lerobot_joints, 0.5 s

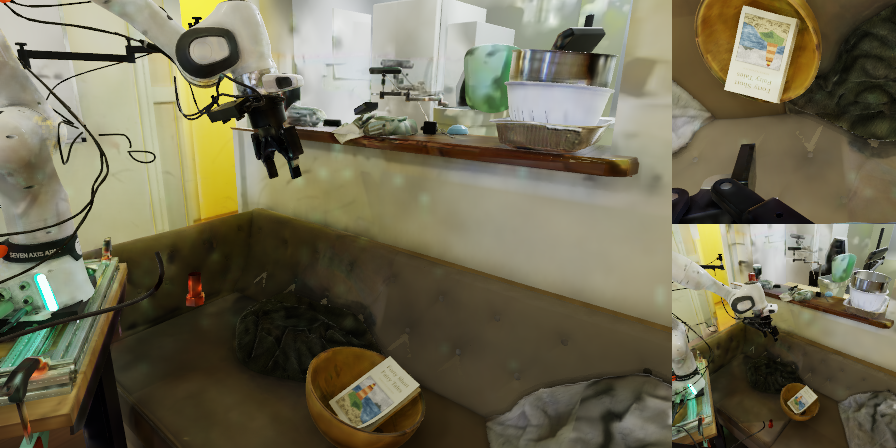R joints -1 -18 -5 -147 -9 143 -21, 480 -61 589, 23 -9 -97, -35 92 -17, 88. Camera 312 -950 780, 29 91 -31, 95 -30 0
{"j1.pos": -0.8, "j2.pos": -17.7, "j3.pos": -5.4, "j4.pos": -146.6, "j5.pos": -8.7, "j6.pos": 142.8, "j7.pos": -20.7, "grip.pos": 100}

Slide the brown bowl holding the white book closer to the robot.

{"j1.pos": 2.0, "j2.pos": -4.0, "j3.pos": -12.5, "j4.pos": -146.1, "j5.pos": -1.7, "j6.pos": 152.9, "j7.pos": -47.4, "grip.pos": 100}
